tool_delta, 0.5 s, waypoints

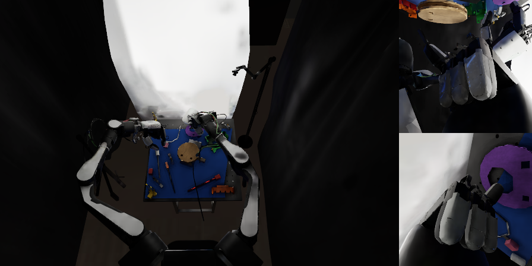R -12 1157 747, -12 95 -30, 55 -18 -81, 48, tips 46 111 68, 49 38 74, 27 75 4, 40 74 -11, 54 71 -26. L -192 1050 576, 62 29 -74, 77 0 64, 20, tips 31 -98 70, 28 -54 73, 13 -73 13, 26 -76 -3, 41 -77 -15. Camera 1206, 0 85 53, 100 0 0

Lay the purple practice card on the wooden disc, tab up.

R507500533500500500506t500500500i500500500 L500500500500500500503i500499500
